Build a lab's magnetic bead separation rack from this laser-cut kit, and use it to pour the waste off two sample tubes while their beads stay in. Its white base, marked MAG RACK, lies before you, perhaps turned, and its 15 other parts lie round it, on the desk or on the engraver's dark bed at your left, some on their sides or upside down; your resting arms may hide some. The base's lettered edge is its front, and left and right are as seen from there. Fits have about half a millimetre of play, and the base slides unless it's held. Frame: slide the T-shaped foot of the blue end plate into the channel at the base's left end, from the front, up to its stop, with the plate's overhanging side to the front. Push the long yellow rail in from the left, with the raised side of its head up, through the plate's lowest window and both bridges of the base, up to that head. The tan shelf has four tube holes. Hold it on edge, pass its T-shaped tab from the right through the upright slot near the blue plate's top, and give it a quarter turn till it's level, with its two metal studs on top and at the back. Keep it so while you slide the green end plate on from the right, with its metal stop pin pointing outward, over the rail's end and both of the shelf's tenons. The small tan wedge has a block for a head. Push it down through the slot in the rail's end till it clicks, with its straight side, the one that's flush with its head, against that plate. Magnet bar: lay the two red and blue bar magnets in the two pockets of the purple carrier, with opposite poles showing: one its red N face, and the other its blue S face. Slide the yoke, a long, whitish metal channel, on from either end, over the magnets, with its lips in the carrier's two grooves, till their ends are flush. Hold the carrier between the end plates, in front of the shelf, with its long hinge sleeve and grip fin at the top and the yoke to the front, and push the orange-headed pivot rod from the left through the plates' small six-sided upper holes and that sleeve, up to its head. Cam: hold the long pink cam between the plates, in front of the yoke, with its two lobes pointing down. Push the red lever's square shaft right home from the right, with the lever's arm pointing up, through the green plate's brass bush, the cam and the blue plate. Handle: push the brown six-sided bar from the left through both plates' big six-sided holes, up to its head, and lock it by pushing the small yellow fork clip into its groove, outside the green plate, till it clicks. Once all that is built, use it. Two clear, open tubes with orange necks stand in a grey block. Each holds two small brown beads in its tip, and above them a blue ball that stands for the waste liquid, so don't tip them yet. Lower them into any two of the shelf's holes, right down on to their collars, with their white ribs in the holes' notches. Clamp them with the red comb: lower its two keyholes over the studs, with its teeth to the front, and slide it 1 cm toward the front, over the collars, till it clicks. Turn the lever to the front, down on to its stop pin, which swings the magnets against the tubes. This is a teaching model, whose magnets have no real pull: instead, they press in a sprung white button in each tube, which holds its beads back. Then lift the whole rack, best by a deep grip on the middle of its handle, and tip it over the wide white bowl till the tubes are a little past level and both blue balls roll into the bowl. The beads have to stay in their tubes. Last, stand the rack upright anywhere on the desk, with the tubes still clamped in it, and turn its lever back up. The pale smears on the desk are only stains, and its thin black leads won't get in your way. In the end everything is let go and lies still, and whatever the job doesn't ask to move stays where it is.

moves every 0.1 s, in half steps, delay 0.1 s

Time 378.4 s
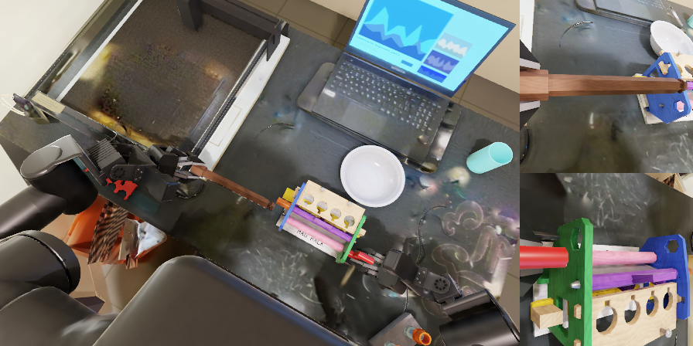C574 R562712256440572534548499587018e594623167 L463692308565575514460550423030e373626239

L500500496
hold
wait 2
L507522496e508510502
L525566487e523530506
L533576480e529536507
